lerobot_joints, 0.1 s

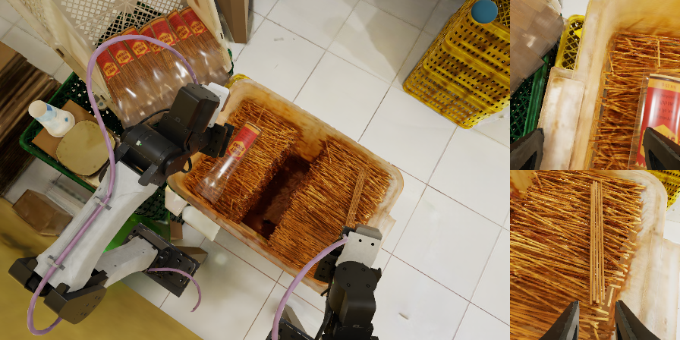R joints 30 54 59 -48 14 6, 261 -127 274, 75 14 -65, 25 -96 8, 24. L joints -3 74 78 -61 -8 -9, 321 235 265, 55 11 -83, 15 -99 -3, 67. Camera 151 14 925, 20 13 -97, 53 -85 -1
{"right_j1.pos": 29.8, "right_j2.pos": 53.5, "right_j3.pos": 59.3, "right_j4.pos": -47.8, "right_j5.pos": 14.1, "right_j6.pos": 6.5, "right_grip.pos": 27, "left_j1.pos": -3.0, "left_j2.pos": 73.9, "left_j3.pos": 77.9, "left_j4.pos": -60.7, "left_j5.pos": -8.0, "left_j6.pos": -9.0, "left_grip.pos": 75}

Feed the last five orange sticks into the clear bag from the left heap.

{"right_j1.pos": 29.8, "right_j2.pos": 53.5, "right_j3.pos": 59.3, "right_j4.pos": -47.8, "right_j5.pos": 14.1, "right_j6.pos": 6.5, "right_grip.pos": 28, "left_j1.pos": -9.6, "left_j2.pos": 70.6, "left_j3.pos": 74.5, "left_j4.pos": -59.0, "left_j5.pos": -7.0, "left_j6.pos": -9.4, "left_grip.pos": 74}
